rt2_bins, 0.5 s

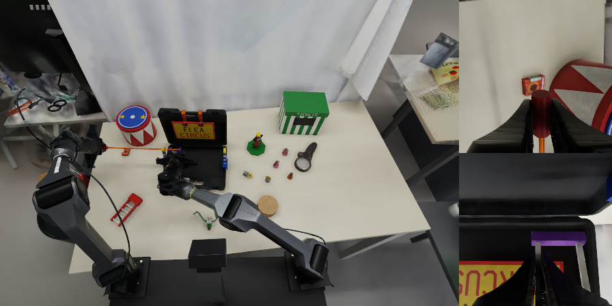R 440 143 101, 86 -8 -50, 9 100 0, 4. L 461 461 139, 50 -3 -87, 86 -7 50, 15. Camera -112 -33 950, 54 -3 -84, -5 -100 0

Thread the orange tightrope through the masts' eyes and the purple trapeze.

0 128 128 128 128 128 128 255 127 118 128 128 128 128 255
